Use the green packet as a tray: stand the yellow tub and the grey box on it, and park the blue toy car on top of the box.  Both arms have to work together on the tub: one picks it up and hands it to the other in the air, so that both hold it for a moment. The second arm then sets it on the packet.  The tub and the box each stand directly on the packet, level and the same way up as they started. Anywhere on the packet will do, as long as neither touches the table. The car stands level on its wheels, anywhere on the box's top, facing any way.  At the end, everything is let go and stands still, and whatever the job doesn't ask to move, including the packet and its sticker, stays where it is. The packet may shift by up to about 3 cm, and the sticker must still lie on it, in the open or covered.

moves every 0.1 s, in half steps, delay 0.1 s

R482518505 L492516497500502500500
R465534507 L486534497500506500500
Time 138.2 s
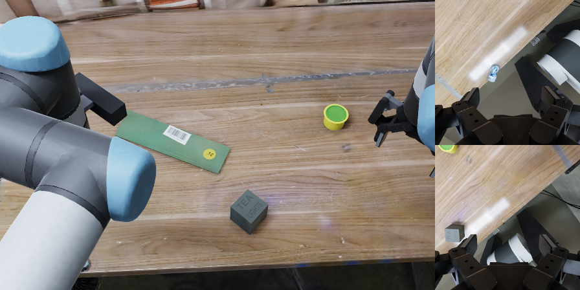C556 R577676361499600499579500438085 L452679350499600495577497436085

R431570515500502500500 L471570492502512500500
R400600520 L457602489502518500500
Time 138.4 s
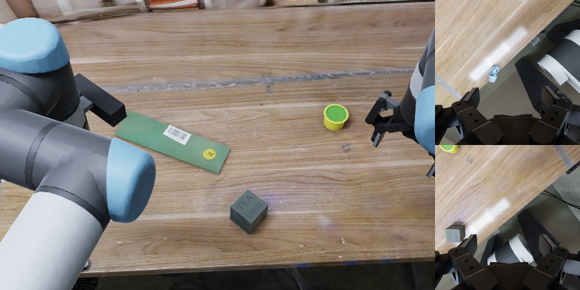C556 R575677361500600499579500438085 L452680350499600495576498435085

R376626524500504500500 L443630486502522500500
R359642527 L435648483502524498500
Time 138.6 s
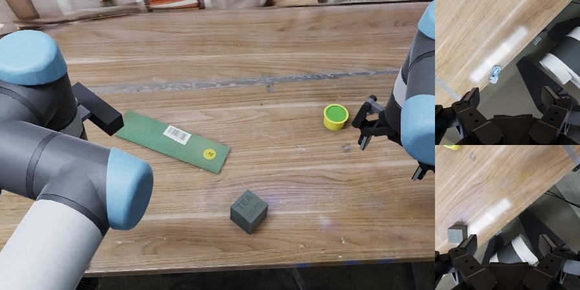C556 R570682363500600500578500438085 L450685349499600496574498433085

R351650527500506500500 L429660480502526498500
R348654526 L427666478502528498500
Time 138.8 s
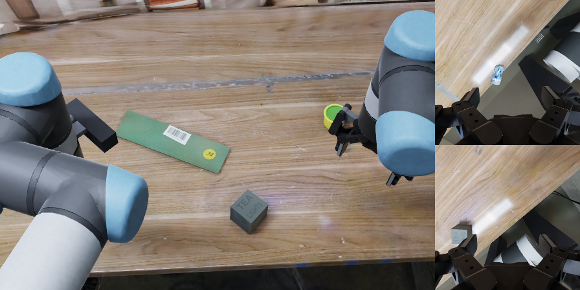C556 R562690365500600500578500437085 L446694349499600497570498429085

R346656526498506500500 L427670478502528498500
R344658526 L426670476502528500500
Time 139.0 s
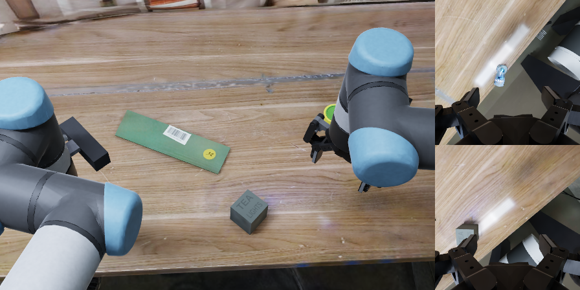C556 R553699367500600500577500437085 L442703348500600498566498425085

R346658526498506500500 L430666476502528500500
R348656524 L432660477502526500500
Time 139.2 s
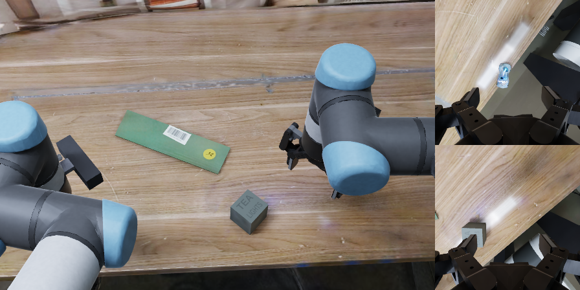C556 R544708369500600500577500436085 L438713347500600498562499421085

R360642521 L438642477502524500500
R374630518500504500500 L446626478502520500500
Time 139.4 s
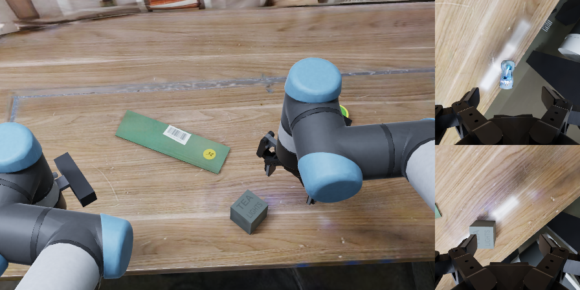C556 R535717371500600500576500435085 L434723347500600499557499418085

R399604512 L455600480502516500500
R421584510 L465578483500512500500
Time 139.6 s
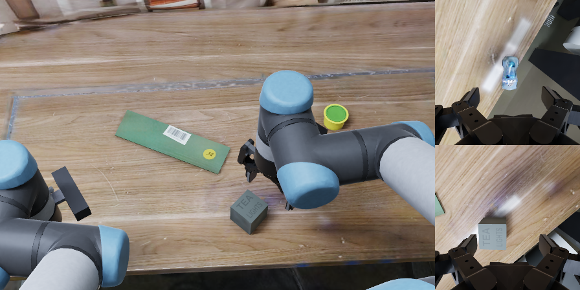C556 R527725372500600500575500434085 L430730346500600500553500415085

R447556506 L477552486500508500500
R470534504 L485534489
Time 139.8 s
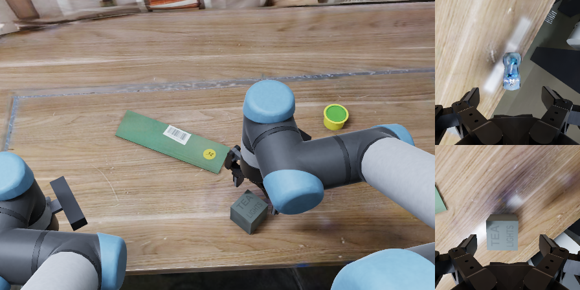C556 R522730373500600500575500434085 L428735345500600501551501414085

R484520501 L491520491
R492510499 L495512492
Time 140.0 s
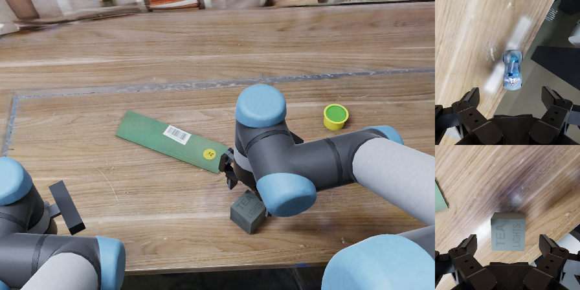C556 R520733373500600500575500434085 L427737345500600501550501413085

R496506498 L497508492
R498504498 L499506492
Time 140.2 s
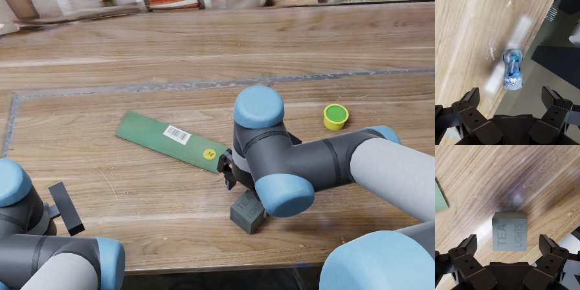C556 R519733374500600500575500434085 L427738345500600501550501413085

L499506492
L498504494
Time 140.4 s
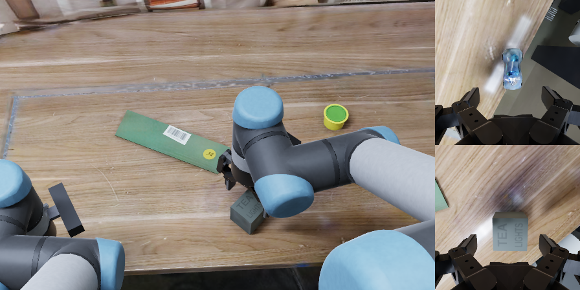C556 R519733374500600500575500434085 L427738344500600501550501413085

hold
hold
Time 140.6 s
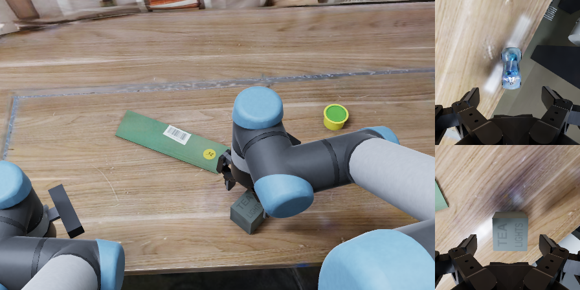C556 R519733373500600500575500434085 L427738344500600500550500413085

hold
hold
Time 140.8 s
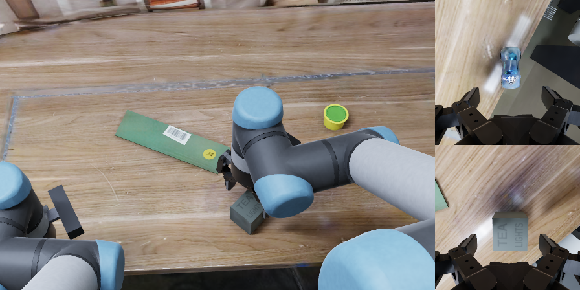C556 R519734373500600500575500434085 L427739343500600500550500413085

hold
R502514498500500500491
R506528494500500500491
R504540496500500500491
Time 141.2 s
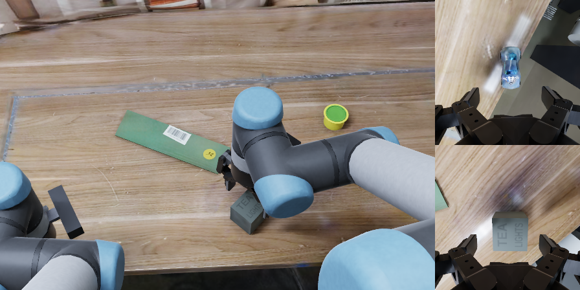C556 R519734373500600500575500434085 L427739343500600500550500413085

R504546496
R504546498500500500495
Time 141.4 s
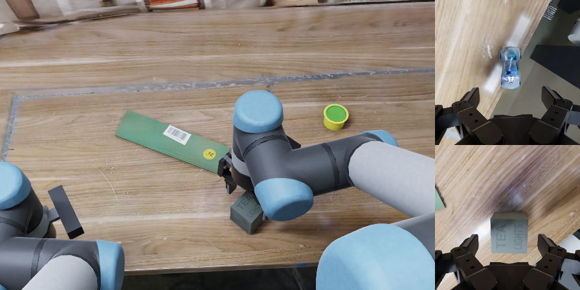C556 R519736373500600500575500434079 L427739343500600500550500413085

R502542498
R502532500
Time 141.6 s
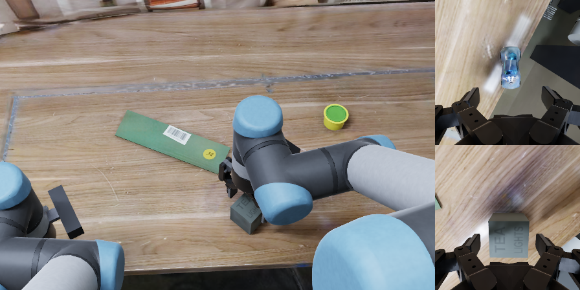C556 R519739373500600500575500434076 L427739343500600500550500413085

R502522500
R502512500
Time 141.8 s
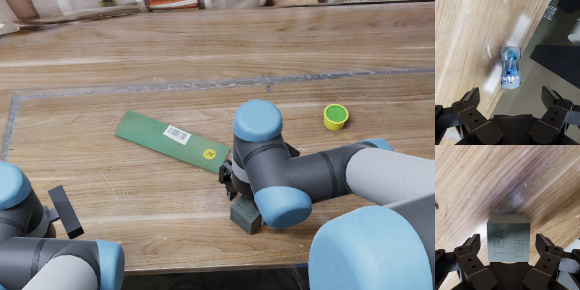C556 R519741373500600500575500434076 L427739343500600500550500413085

R502506500
R502504500
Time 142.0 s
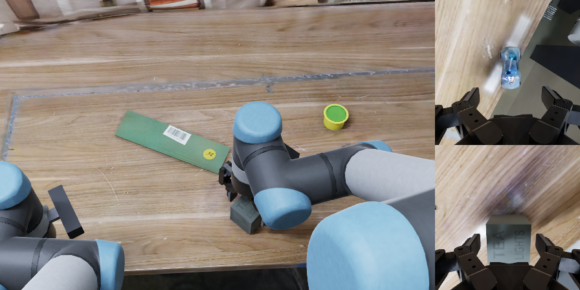C556 R519742373500600500575500434076 L427739344500600500550500413085

hold
hold
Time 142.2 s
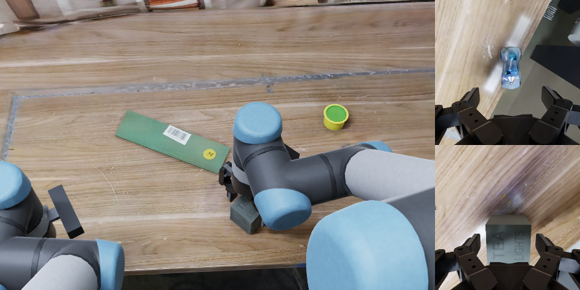C556 R519742373500600500575500434076 L427738344500600500550500413085

hold
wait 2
R500498500500500500460 L515508507500498500471
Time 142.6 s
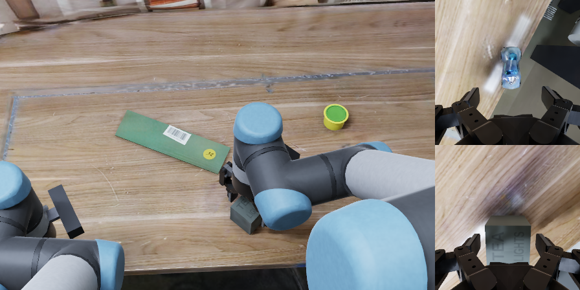C556 R519742373500600500575500434076 L427738344500600500550500413085

R500498500500500500460 L529518516500496500471
R500498500500500500460 L535534519500494500471
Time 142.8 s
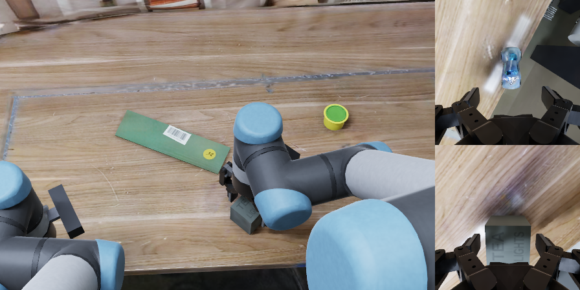C556 R519742373500600500575500434076 L427739344500600500550500413085

L537548519500494500472
R500498500500500500460 L527552512498496500488
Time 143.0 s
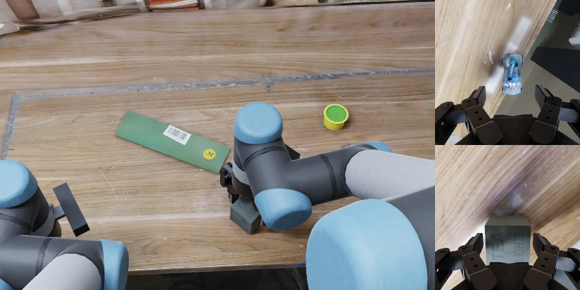C556 R520742373500600500575500434062 L429740345500600501551501414062

R500498500500500500460 L518552505
R498472502500500500460 L510540501
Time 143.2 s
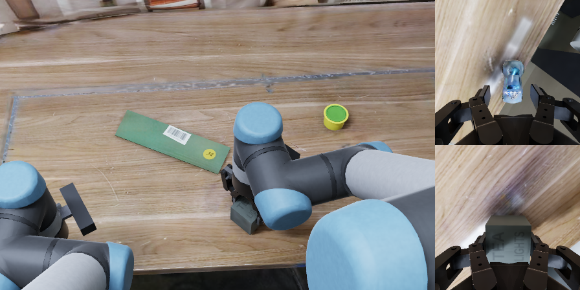C556 R520742373500600500575500434051 L431743347500600501552501415056

R498446504500500500460 L504528496
R469432540500492500460 L502516496
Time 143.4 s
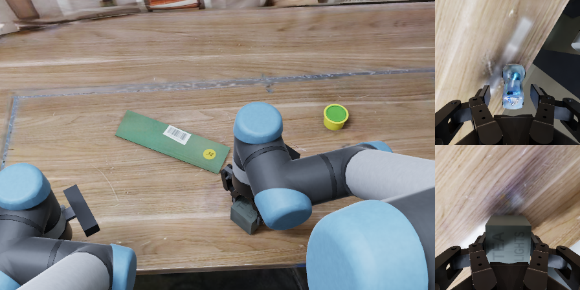C556 R520742373500600500575500434051 L432745347500600500552500415056

R440426578500484500490 L502510494
R409442617500476500490 L502506494
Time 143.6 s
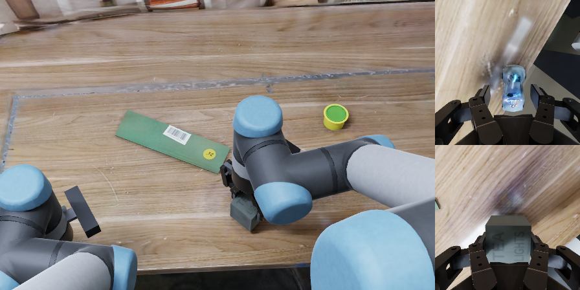C556 R519738374500600499575500434051 L432746347500600500552500415056

R384460645502470500490 L502506494
R369478662500466500490 L500506496
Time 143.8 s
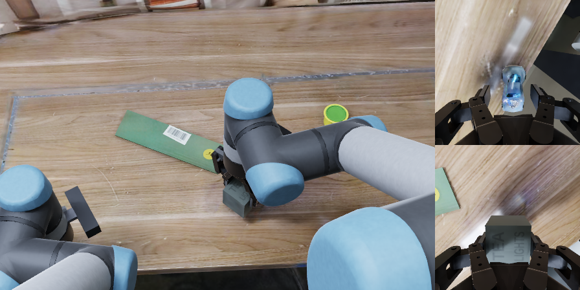C556 R514734380500600500578500438051 L432746347500600500552500415056

R360492672500464500490 L500504496
R360500672500464500490
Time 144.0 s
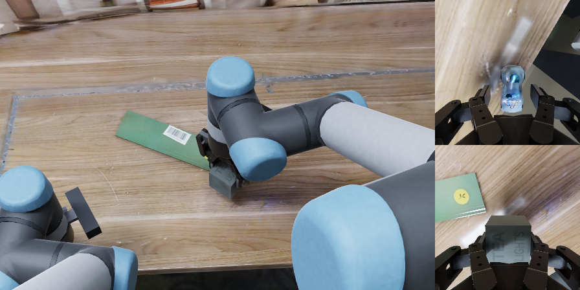C556 R507732390500600500582500443051 L432747347500600500552500415056

R360504670500464500490
R385528638500470500490
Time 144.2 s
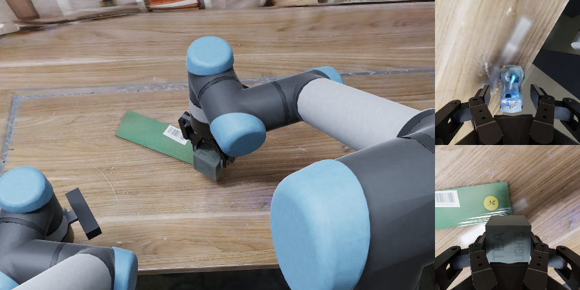C556 R498731401500600500586500449051 L432747346500600500552500415056

R409550607500476500490
R441560568500484500490
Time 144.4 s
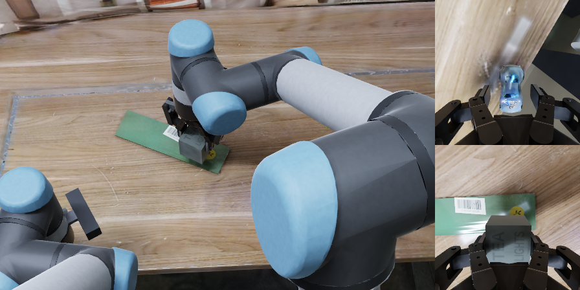C556 R491732410500600500589500455051 L432747346500600499552500415056

R463562539500490500490
R478548520
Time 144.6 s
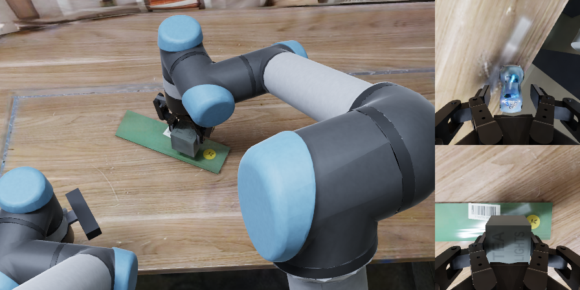C556 R487735415500600500591500459051 L432747346500600499552500415056

R487532509
R492520505
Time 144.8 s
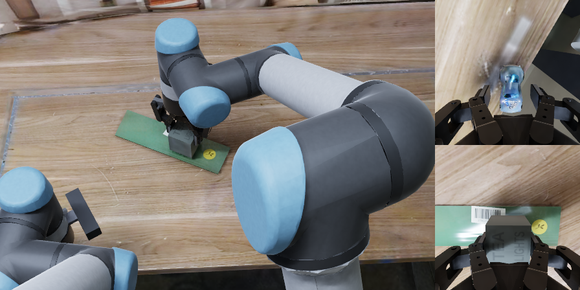C556 R486739416500600500592500460051 L432747346500600499552500415056

R494512502
R496508502
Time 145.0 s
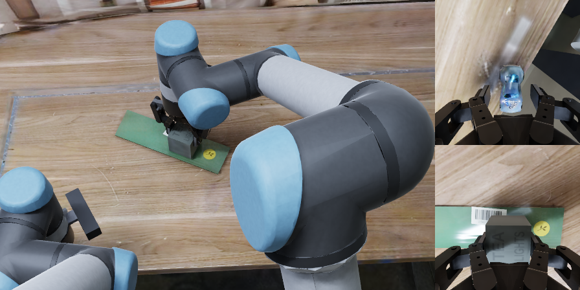C556 R486740416500600500592500460051 L432747346500600499552500415056

R496504502
R496504502
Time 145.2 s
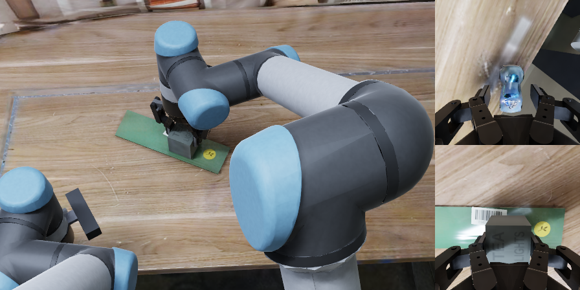C556 R485740416500600500592500460051 L432747346500600499552500415056

hold
hold
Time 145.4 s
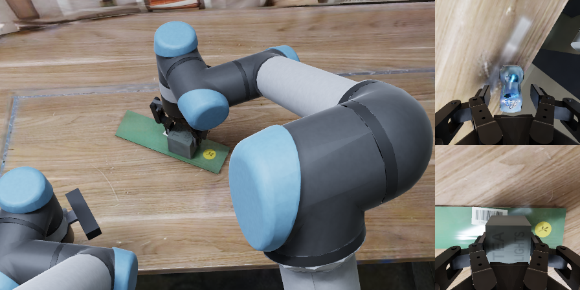C556 R485740417500600500592500460051 L432747346500600499552500415056

hold
hold
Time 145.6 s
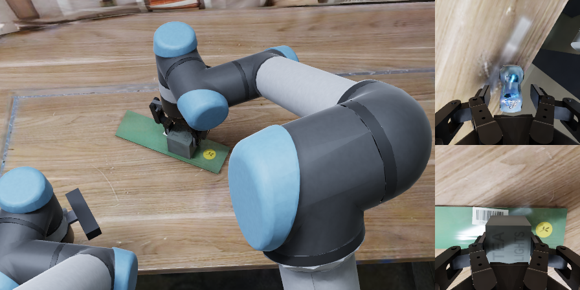C556 R485741417500600500592500461051 L432747346500600500552500415056

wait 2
R502498500500500500534 L500500500500500500460
R502498500500500500534 L500498500500500500460
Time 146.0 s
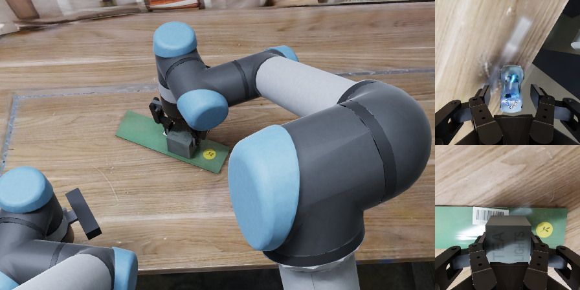C556 R485741417500600500592500461051 L432747346500600500552500415056

R502498498500500500534 L500498500500500500460
R502498498500500500534 L500498500500500500460
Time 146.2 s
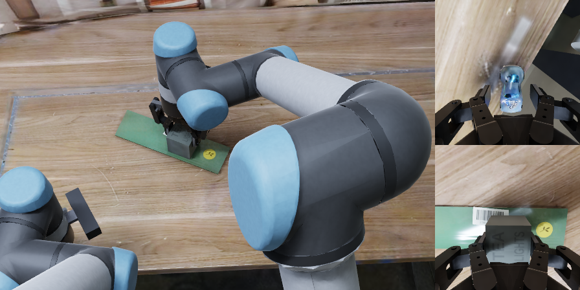C556 R485741417500600500592500461051 L432747346500600500552500415047

R502476498500500500534 L500500500500500500461
R502454500500500500521 L500500500500500500475
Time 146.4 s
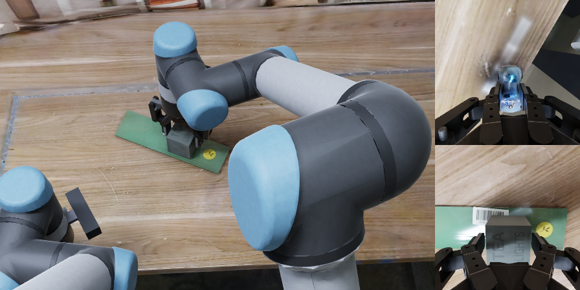C556 R485741417500600500592500461072 L432747346500600500552500415025

R518420503500500500506 L500476500500500500476
R533392509 L500452500500500500476
